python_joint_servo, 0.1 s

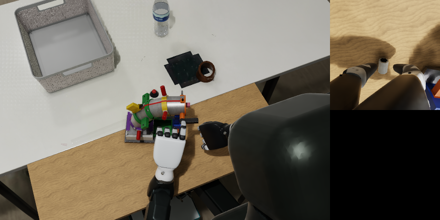R joints -57 -47 71 -28 -53 -11 51, 358 -128 38, 19 -3 -98, 21 98 1, 24, tips -21 53 216, -14 93 210, -21 60 145, -42 70 137, -64 81 133. L joints -15 0 -28 11 99 5 54, 405 -45 172, 62 -78 1, 3 3 100, 11, tips 25 102 182, 18 136 181, 26 99 132, 45 106 120, 66 117 112. Camera -4 184 1107, 44 -18 -88, -38 -93 0
right.servo_j([-0.989, -0.813, 1.246, -0.494, -0.925, -0.185, 0.892])
right.gripper.move(0.024)
right.move_thumb(-0.021, 0.053, 0.216)
right.move_index(-0.014, 0.093, 0.210)
right.move_middle(-0.021, 0.060, 0.145)
right.move_ring(-0.042, 0.070, 0.137)
right.move_little(-0.064, 0.081, 0.133)
left.servo_j([-0.261, -0.003, -0.483, 0.199, 1.725, 0.085, 0.937])
left.gripper.move(0.011)
left.move_thumb(0.025, 0.102, 0.182)
left.move_index(0.018, 0.136, 0.181)
left.move_middle(0.026, 0.099, 0.132)
left.move_ring(0.045, 0.106, 0.120)
left.move_little(0.066, 0.117, 0.112)

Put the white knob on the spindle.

right.servo_j([-1.023, -0.817, 1.324, -0.475, -0.951, -0.148, 0.846])
right.gripper.move(0.033)
right.move_thumb(-0.021, 0.054, 0.216)
left.gripper.move(0.000)
left.move_index(0.018, 0.135, 0.181)
